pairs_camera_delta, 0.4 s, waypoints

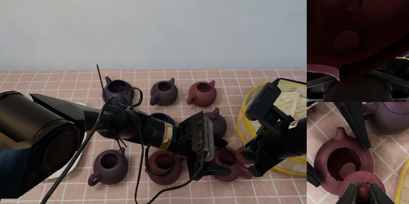R 200 102 532, -29 33 90, 66 -60 44, 12. L 154 123 568, 91 35 23, 11 -74 67, 64. Camera 554, -1 -69 -73

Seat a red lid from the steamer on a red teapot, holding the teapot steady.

R: position x=-12 y=+4 z=+6 rotation rx=+0.2 ry=-0.1 rz=+0.0 grip=-5 | L: position x=-2 y=+7 z=+6 rotation rx=+0.3 ry=-1.4 rz=+0.7 grip=-1
